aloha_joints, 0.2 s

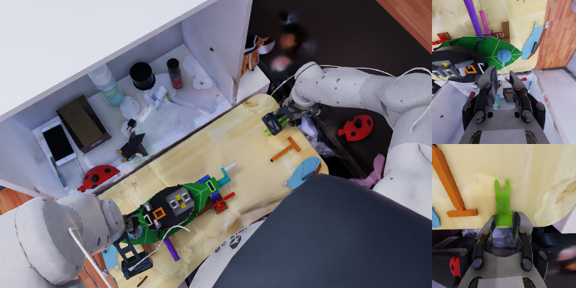R joints -30 -31 -19 -63 -72 -43 -1, 362 -402 0, 1 23 -97, 100 -5 0, 36. L joints -30 -93 83 -112 95 2 9, 316 195 184, -2 -4 -100, 16 99 -5, 23. Camera 131 39 1150, 25 -17 -95, -57 -82 0
[-0.532, -1.617, 1.441, -1.959, 1.663, 0.036, 0.155, 0.18, -0.532, -0.546, -0.334, -1.100, -1.250, -0.758, -0.014, 0.28]

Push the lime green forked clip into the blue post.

[-0.532, -1.617, 1.441, -1.959, 1.663, 0.036, 0.155, 0.19, -0.532, -0.541, -0.333, -1.110, -1.247, -0.756, 0.002, 0.00]
